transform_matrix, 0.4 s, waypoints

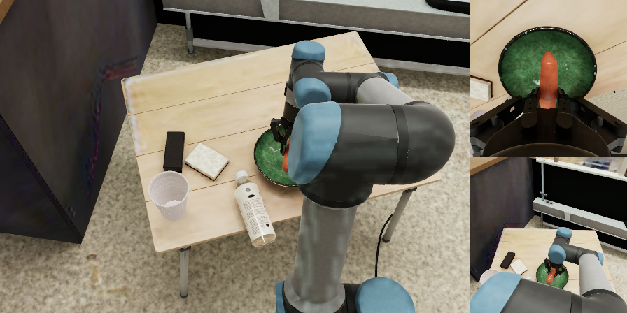R 478 -25 79, -29 17 -94, -52 -85 0, 32. Camera -150 356 1171, 51 -18 -84, -33 -94 0
matrix: 0.805 -0.519 -0.288 0.478 -0.490 -0.855 0.173 -0.025 -0.336 0.002 -0.942 0.079; gripper: 0.032

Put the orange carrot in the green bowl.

matrix: 0.803 -0.519 -0.292 0.478 -0.489 -0.855 0.174 -0.025 -0.340 0.003 -0.940 0.051; gripper: 0.000
